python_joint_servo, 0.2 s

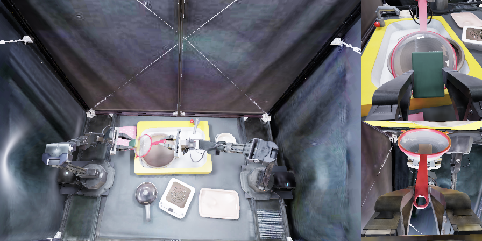R joints -23 15 23 -33 -34 -158, 163 91 198, 9 98 -17, -99 8 -7, 15. L joints 92 -5 65 -81 79 151, 171 260 134, -2 -97 -23, -100 3 -3, 34. Camera -226 2 1241, 45 -1 -90, 2 -100 2
right.servo_j([-0.406, 0.254, 0.408, -0.575, -0.590, -2.762])
right.gripper.move(0.015)
left.servo_j([1.604, -0.083, 1.139, -1.414, 1.374, 2.636])
left.gripper.move(0.034)

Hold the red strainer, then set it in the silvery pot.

right.servo_j([-0.400, 0.245, 0.408, -0.574, -0.594, -2.767])
right.gripper.move(0.000)
left.servo_j([1.775, -0.249, 1.083, -1.228, 1.488, 2.456])
left.gripper.move(0.000)
